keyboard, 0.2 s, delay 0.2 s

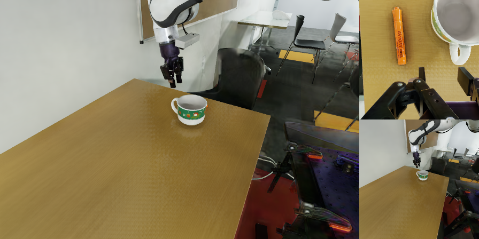R -8 368 756, 19 97 -13, -48 -2 -88, 46. Camera 493, 1 59 81, 100 -2 0

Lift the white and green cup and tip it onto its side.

> a4 f2 s5 x1
